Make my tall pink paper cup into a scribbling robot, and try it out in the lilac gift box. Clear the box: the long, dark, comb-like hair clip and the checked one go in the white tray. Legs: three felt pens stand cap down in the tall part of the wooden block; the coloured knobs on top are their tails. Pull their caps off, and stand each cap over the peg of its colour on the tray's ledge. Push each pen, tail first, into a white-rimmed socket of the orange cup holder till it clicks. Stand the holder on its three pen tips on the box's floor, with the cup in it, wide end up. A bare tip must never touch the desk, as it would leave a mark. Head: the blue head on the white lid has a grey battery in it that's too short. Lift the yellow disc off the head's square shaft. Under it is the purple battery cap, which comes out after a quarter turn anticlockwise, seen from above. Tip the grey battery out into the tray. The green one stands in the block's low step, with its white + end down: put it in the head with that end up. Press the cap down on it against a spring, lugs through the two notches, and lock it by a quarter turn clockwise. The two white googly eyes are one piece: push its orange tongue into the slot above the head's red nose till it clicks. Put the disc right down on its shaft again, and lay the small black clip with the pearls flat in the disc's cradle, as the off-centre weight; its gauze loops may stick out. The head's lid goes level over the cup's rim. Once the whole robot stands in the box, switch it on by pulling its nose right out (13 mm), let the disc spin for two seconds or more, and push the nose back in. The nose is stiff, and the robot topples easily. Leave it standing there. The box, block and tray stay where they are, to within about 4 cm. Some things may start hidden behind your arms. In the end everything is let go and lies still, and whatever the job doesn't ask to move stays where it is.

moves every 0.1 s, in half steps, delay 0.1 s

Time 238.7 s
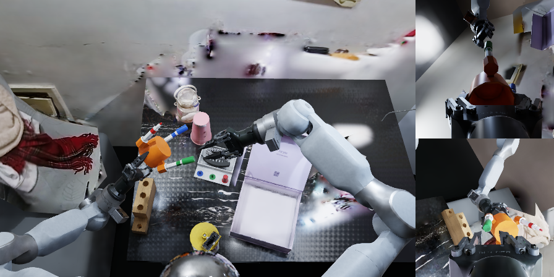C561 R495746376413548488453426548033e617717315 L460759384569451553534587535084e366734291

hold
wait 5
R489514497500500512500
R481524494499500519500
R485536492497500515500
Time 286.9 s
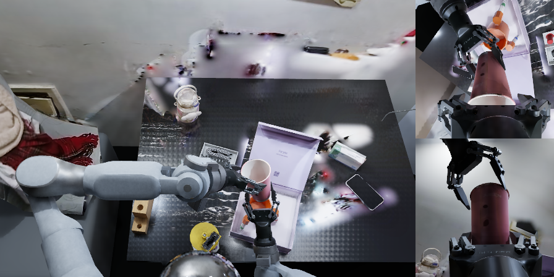C561 R543770363490451587596473496072e618763257 L539758362563570532432531567101e399706336

L513516507
L512514505
L512512505
L510510506
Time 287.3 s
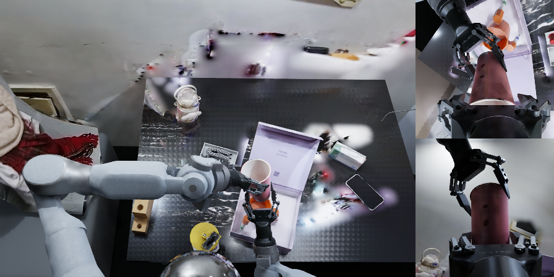C561 R543770363490451587596473496072e618763257 L542761363563570532432531567101e402708338

L509512504
L508510502
L504504500499500498494
L503500501499500498494
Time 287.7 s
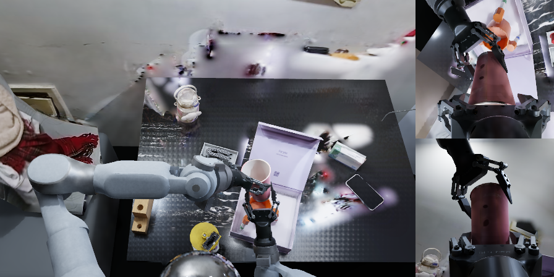C561 R543770363490451587596473496072e618763257 L543763364563570532432531566100e403709338

L500500500500500500488
L500500500500500500488
L500500500500500500488
L500500500500500500488
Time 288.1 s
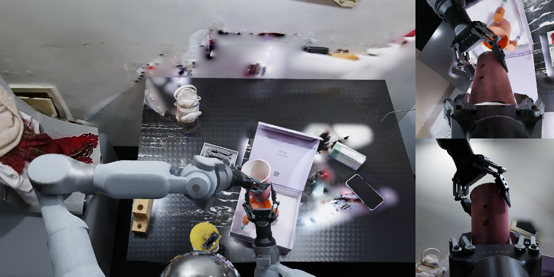C561 R543770363490451587596473496072e618763257 L543763364563570532432531566085e403709338

L500500500500500500488
L500500500500500500488
L500500500500500500494
L500500500500500500494
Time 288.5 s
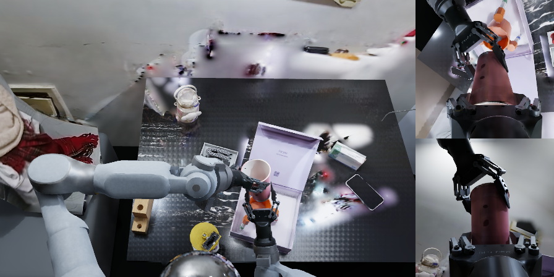C561 R543770363490451587596473496072e618763257 L543763364563570532432531567082e403709338

L500500500500500500494
L500500500500500500504
hold
hold
L499500503
L497502504
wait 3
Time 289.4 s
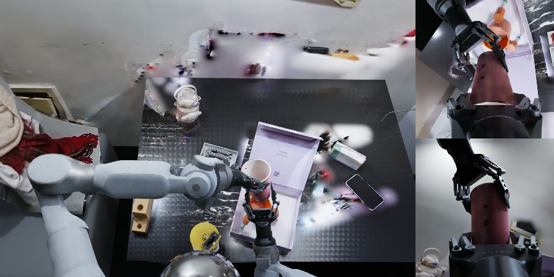C561 R543770363490451587596473496072e618763257 L543763364564570532432531567082e403709338

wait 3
R499500498500500500530
R499500498500500500530
R500502500500500500522
R500502500500500500506 L504498495
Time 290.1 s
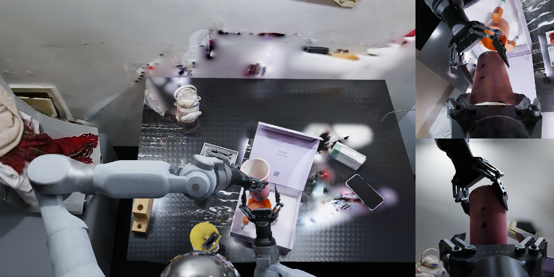C561 R543769363490451587596473495098e618763257 L543763365563571532432531566082e403709338

L503498496
L503498496
L503498496
R504516477 L503498496
R506528456 L503498496
R505540447 L503498496
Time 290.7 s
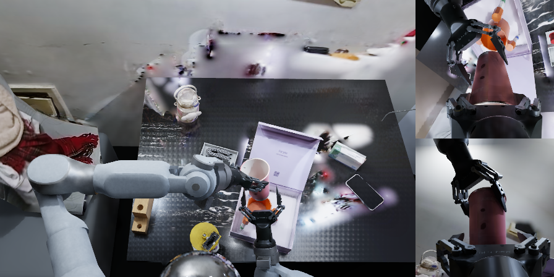C561 R544770360491450586596474495101e618763255 L543763365563571532432531566082e403709338

R505540447e488506440 L503498496
R490524457489492497495e502488442
R479512470480486497495
R463498466477476499491
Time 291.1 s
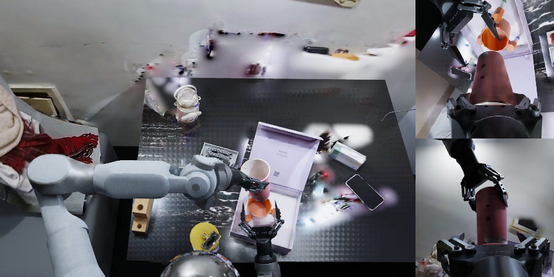C561 R542776351485456589596472502097e620760247 L543763364563571532432531567082e403709338

R453500455472472499493
R455512443472474499490 L508518493506502506500
R461518437477478499493e527452483 L514534488511504512500
R467522440481482499500e519462485 L515540482510506515500
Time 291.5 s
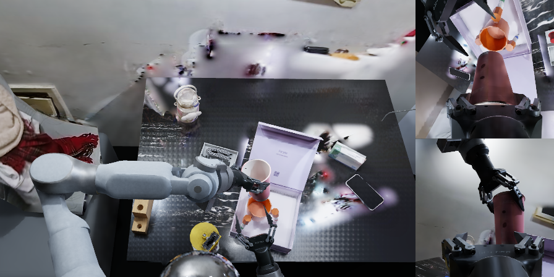C561 R534777342470470591594473522088e626750246 L544765364562571534432527568082e405709339

R472528445481484499494 L514540483510504515500
R471536443480482497495 L514540488510504515500
R471540438478482498500 L514540488510504515500
R482526459486488499500 L507526496507502510500
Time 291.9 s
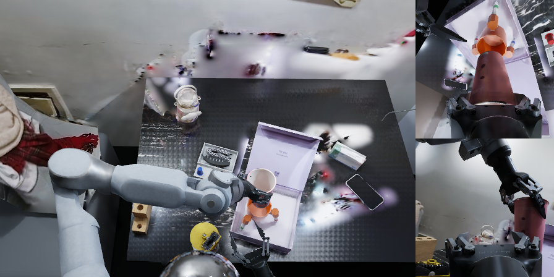C561 R528783331459483589590476537081e630744244 L547773360555575537432514572082e414709343

R481530465487488500495 L510528493507502510500
R475544459484484500495 L511536492511502512500
R472554449480482497500 L515542482510504515500e550522512
R486536466487490498500 L508528493506502511500e528520505
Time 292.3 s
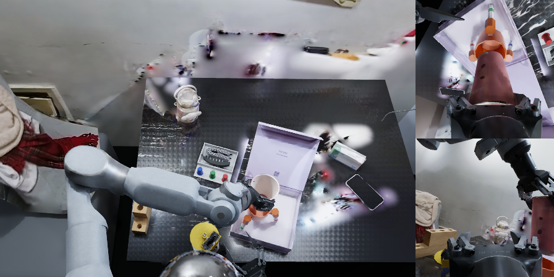C561 R523790323450492586585481548076e631741244 L550779358550576541433504574082e422710345

R486540474486488499500 L503510501
R478558473480484497500 L497500506
R476564472482482496500 L497500504
R476566486483482498500
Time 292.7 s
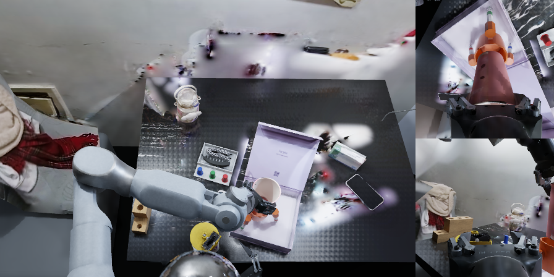C561 R518800317441502581580486559076e631740245 L550781357548577542433501574082e426712346

R477570499480482497500
R480566504483482498500
R488540502490490499500
R493534508492494498500
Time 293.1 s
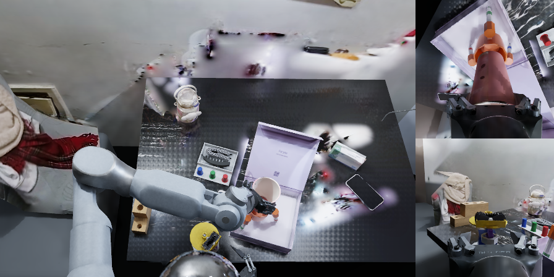C561 R513813317431513572571493570076e631743248 L550781357548577542433501574082e426712346

R490536510490492499500
R492534515492492498500 Le496512497
R493528513495494498500 Le496514497
R494522510495494498500
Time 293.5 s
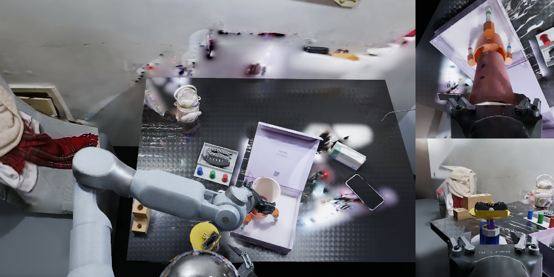C561 R511819319428517567568497573076e630745250 L550781357548577542433500574082e425713346

R495520507495496498500
R497516506e494508494
R496516505496496500500e493510492
R498518505496496500500
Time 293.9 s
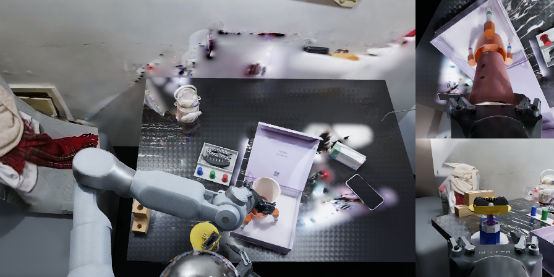C561 R510821320426519565566499575076e629746250 L550781357548577542433500574082e425714346

R500516509497498499500
R500512504
R501506502
hold
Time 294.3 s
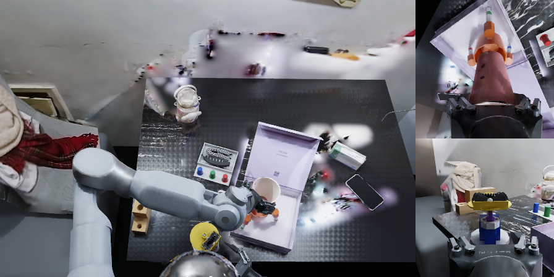C561 R510824321425520563565500576076e629748250 L550781357548577542433500574082e425714346

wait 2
L499506498501500497500
L499510498503498496500
L500538491
L502554492
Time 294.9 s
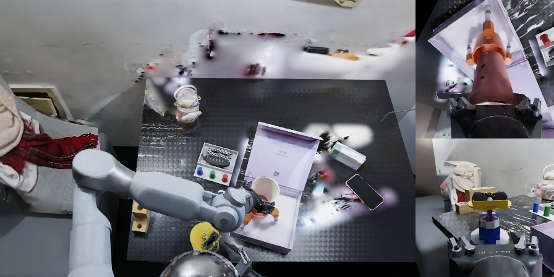C561 R510824321425520563565500576076e629748250 L550783358548576544432500574082e425716345

L501546493
L501534497e497530495
L504532498e496532493
L500536496
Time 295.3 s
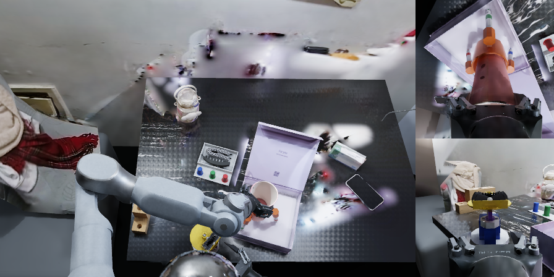C561 R510824321425520563565500576076e629748250 L550791358548576544432500574082e425721345

L501526497
L501520497
L503516496
L503516496
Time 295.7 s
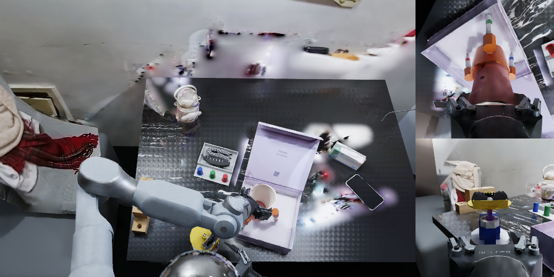C561 R510824321425520563565500576076e629748250 L550796358548576544432500574082e425725344

L503516496
L503516496e497520495
L503516496e496522493
L501510497
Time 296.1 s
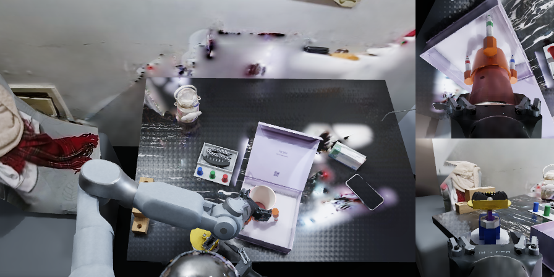C561 R510824321425520563565500576076e629748250 L550800357548576544432501574082e425727343

hold
hold
hold
L501502497500500500521
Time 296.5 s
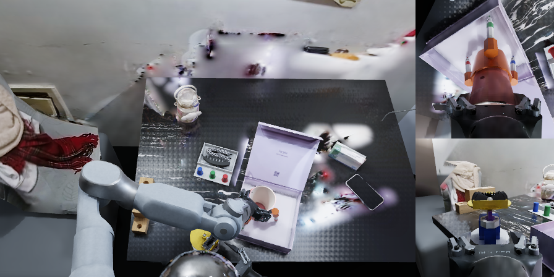C561 R510824321425520563565500576076e629748250 L550800357548576544432501574082e425728343

L501502497500500500521
L500500500500500500516
L500498500500500500505
hold
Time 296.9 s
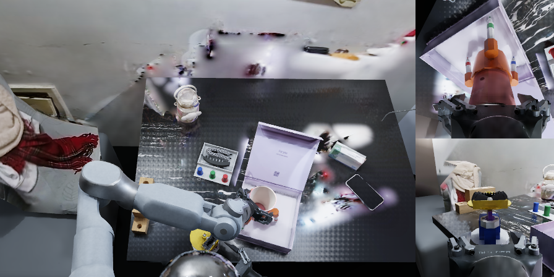C561 R510824321425520563565500576076e628748250 L550800357548576544432501574101e425728343

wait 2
R484506513 L487478489
R471510522499502498500 L477462478
R469506526 L479456475
R474504523 L486466478
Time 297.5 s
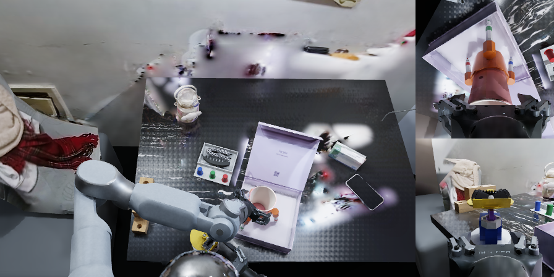C561 R505826324426521564565500576076e626752251 L546795354548576544432501573101e422726343

R478504523 L487472484
R481504519 L489478488
R485504518 L492482489e486502496
R487502514 L493486492e489504497
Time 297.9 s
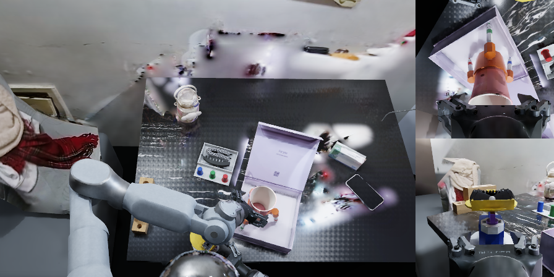C561 R502827327426521564565500576076e624756252 L544791352548576544432501574101e420725342

R489502513 L495490491
R491502512 L493490492
R491502512 L493488492
R491502512 L494486494
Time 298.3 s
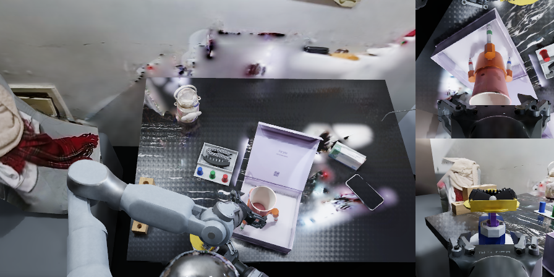C561 R499827330426521564565500576076e622758253 L543789351548576544432501574101e418725342

R495500507500502500460 L497492495
R500500504500502500460 L499496498
R501500502500502500460
R500498500501500502460
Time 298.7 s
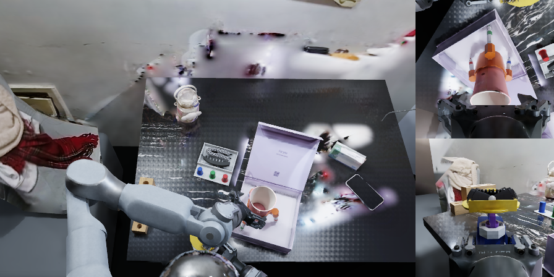C561 R498828331426521564566500575048e621759253 L542788350548576544432501574101e418725342

R500498500501500502460
R500498500500500500460
hold
hold
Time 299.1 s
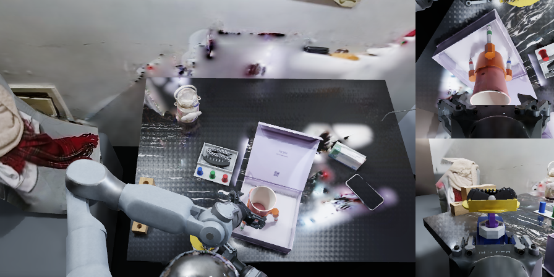C561 R498828331426521564566500575048e621759253 L542788350548576544432501574101e418724342

hold
hold
L481478506501512493484
L460458510501526486484
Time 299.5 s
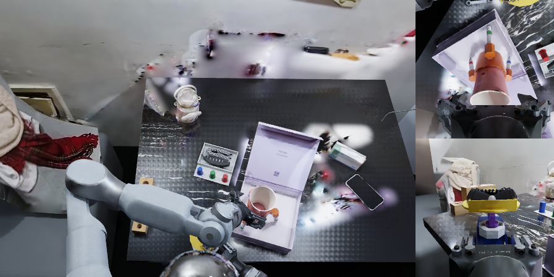C561 R498828331426521564566500575048e621759253 L542787350550575543434501575099e415724341

L459462513502520487488
L460464506502522487479
L455458506503530485482
L458472514501518490487
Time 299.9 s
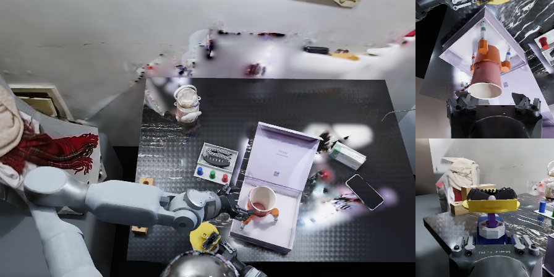C561 R498828331426521564566500575048e621759253 L532777353566568532452506587071e392717330

L460476510501520490479
L451468511503530485482
L456482519501516490488
R501470502 L464488517500514491482
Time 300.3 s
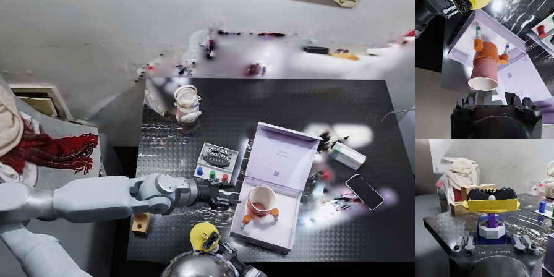C561 R498828331426521564566500575048e622758253 L523772355576562522466508593052e377712317

R501440502 L461482508501524486484e463480457
R498438501 L454488525503516489489
R500436500501494502490 L459494520502516492494
R506430499501488502490 L461490512500522488500
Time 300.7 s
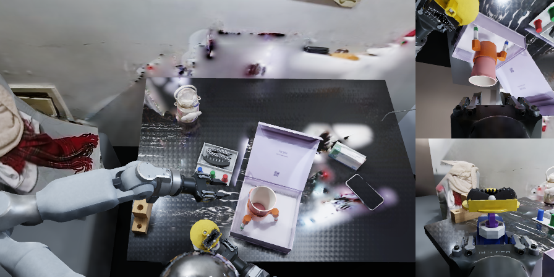C561 R499819330426522564565500576048e625754253 L518769355583555511480509598037e371709311

R507422505503486501490 L455492522500518488500
R509424504503486501490 L454498525503518489500
R508422502503486501490 L456500519503522489500
R511424503502488499490 L454502520500520488500
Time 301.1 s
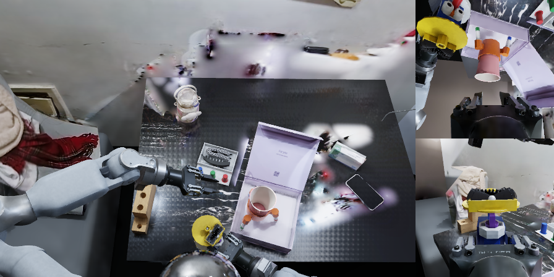C561 R501805331420521557558501581048e631743255 L510766356588547498498509600034e369709307

R517424507503486501490 L471504518499510494500
R523426508503484501490 L490508510
R527432512503486501490 L501504497
R533434514503484501490 L501504497
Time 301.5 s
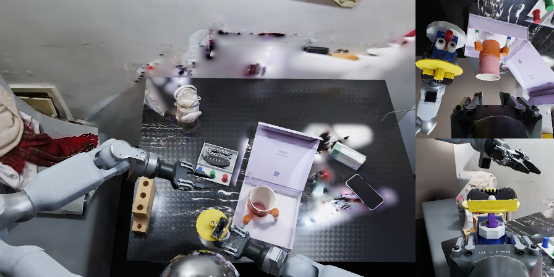C561 R506790332415521547549501587048e637728256 L505766359590544492504508600034e369709308

R539438517502482499490 L501504497
R544442522504482498490 L501504497
R548450526504482500490 L501504497
R557460530504482498490 L501504497
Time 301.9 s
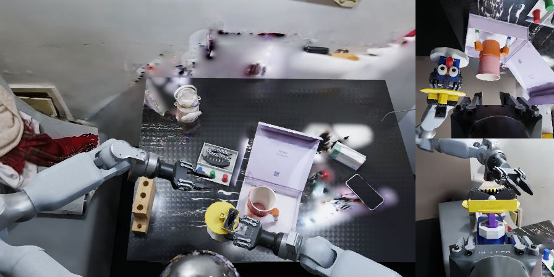C561 R513778333408520534536502593048e639717256 L505766359590544492504509600034e369709308

R560466535504484498490
R561474542504484498490
R564482547504484498490
R563486550502486499490
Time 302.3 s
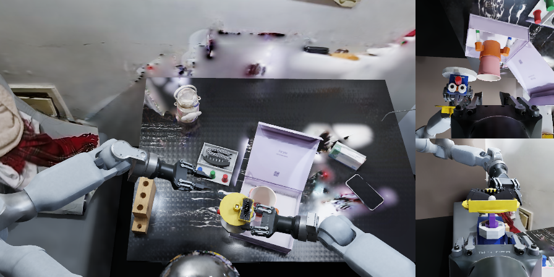C561 R523773338405521523524501597048e639715256 L505767359590544492505509600034e369710308

R561496553502488499490
R558506557502490499490
R553508555502492499490
R535504540501496502490
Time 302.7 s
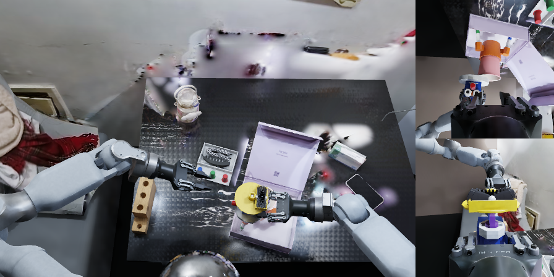C561 R534773346403521513514500599048e638721260 L505767359590544492505509600034e369710308

R529502532501496502490e491538516
R526506527500494500490
R526506531500496500490
R522506524500496500490
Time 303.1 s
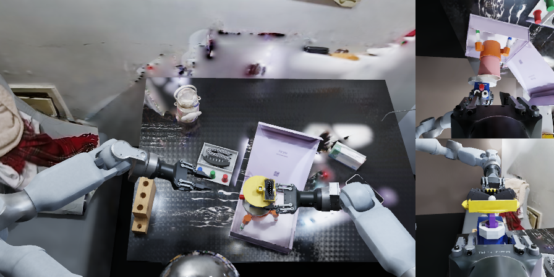C561 R540774352403521509509500600048e637728264 L505767359590544492505509599034e369710308

R518502520
R516502516500498500490
R512502514
R513502516502498499490
